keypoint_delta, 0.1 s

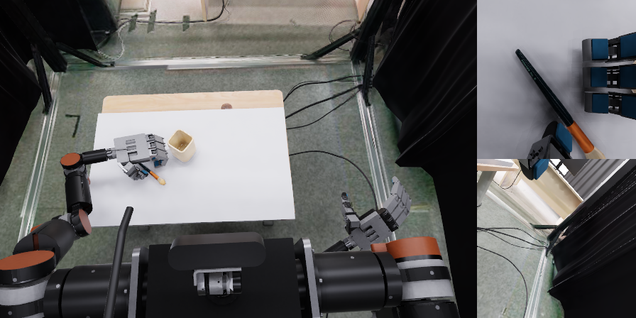R 430 1167 341, -4 63 78, -100 3 -8, 142, tips -102 -34 150, -164 -200 127, -135 -219 125, -105 -237 123. L -351 1269 486, -5 100 0, 69 4 73, 29, tips -100 68 134, -96 111 133, -67 122 128, -39 133 121. Camera 1306, 0 92 38, 100 0 0

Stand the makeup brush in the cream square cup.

L500507499494499495505500505t500502498i505492494m505492494r504493494
